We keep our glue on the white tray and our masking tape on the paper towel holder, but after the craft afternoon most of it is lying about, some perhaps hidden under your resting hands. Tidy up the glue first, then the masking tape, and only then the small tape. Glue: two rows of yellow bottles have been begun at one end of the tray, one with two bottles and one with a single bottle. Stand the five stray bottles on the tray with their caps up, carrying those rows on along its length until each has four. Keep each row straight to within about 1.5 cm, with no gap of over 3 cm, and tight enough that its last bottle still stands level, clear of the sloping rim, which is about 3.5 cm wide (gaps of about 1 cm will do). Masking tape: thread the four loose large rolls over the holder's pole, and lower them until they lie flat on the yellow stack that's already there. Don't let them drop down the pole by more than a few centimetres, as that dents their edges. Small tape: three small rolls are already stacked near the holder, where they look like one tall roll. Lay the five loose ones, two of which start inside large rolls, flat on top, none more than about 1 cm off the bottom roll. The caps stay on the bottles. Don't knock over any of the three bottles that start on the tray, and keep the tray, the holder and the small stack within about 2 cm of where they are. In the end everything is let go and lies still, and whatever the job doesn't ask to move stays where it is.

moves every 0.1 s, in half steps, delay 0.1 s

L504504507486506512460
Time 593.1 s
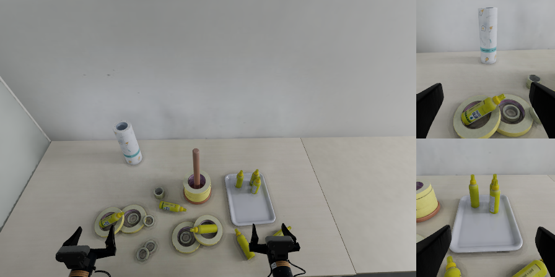C548 R557699324499527596600500502101 L408692318493518598600504506100

L511508515473512522460
L516510525457520538470
L519510533447528548489
L515512540441534554500
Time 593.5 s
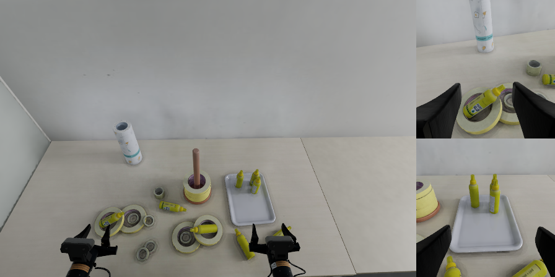C548 R557699324499527596600500502101 L410694321497538593598519495056

L513516543439538555500
L509520545438544553500
L508522543437548547500
L504524544438550541500
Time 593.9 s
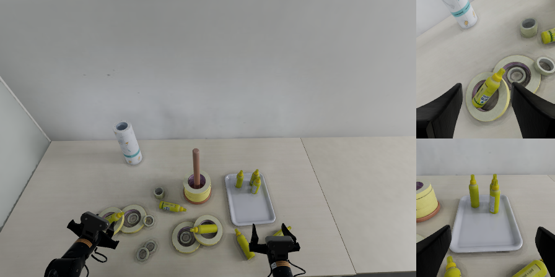C548 R557699324499527596600500502101 L412697329500567574583541462056

L499524544437552540500
L494528542438556537500
L488530541438558532500
L484534537439560530500
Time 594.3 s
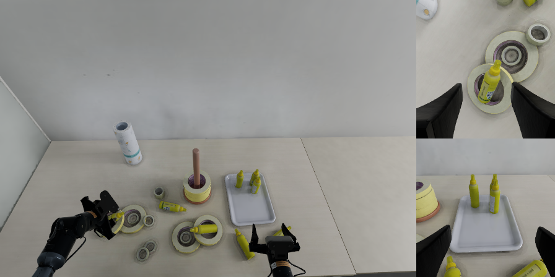C548 R557699324499527596600500502101 L412702336502589545558536427056

L479536532439560530500
L480542522443554525500
L481546515445548521500
L488556500457534513500
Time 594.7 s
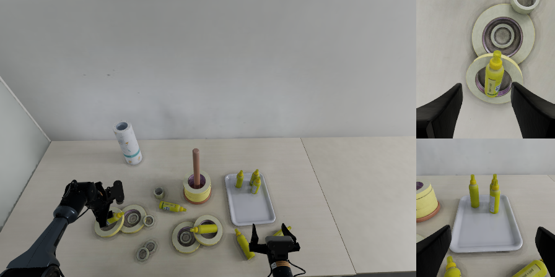C548 R557699324499527596600500502101 L409708342498599516528516405056

L493560488465524508500
L498542485479514503500
L500522488488508502500
L500510491492504502500
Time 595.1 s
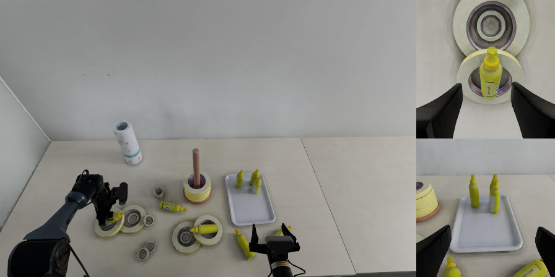C548 R557699324499527596600500502101 L408715342496600503519504402056

L501506493494502501500
L502506492
L502504492
L502504495
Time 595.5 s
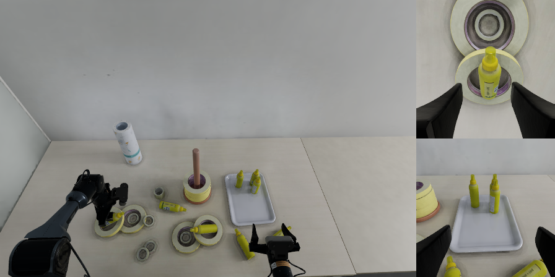C548 R557699324499527596600500502101 L408716341496600502519503402056

L500502496
hold
hold
hold
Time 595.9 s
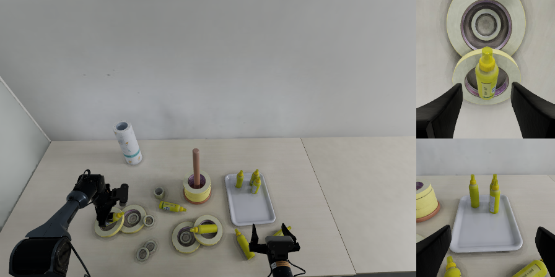C548 R557699324499527596600500502101 L408716340496600501519501402056

hold
L500522500499498503500
L499546498498496505500
L500560500500496504500
L499564503502496503500
L499550507
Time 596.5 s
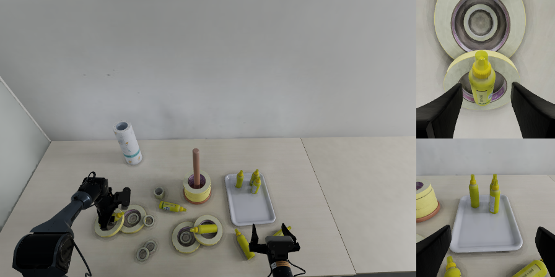C548 R557699324499527596600500502101 L408724339494600497519498402056

L499538507
L499522507
L500512504
L500506504
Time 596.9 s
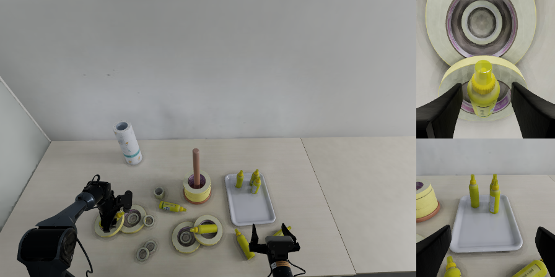C548 R557699324499527596600500502101 L408728339493600498519499402056

L500504504
L500504504
L500504504
L499504503502498499460
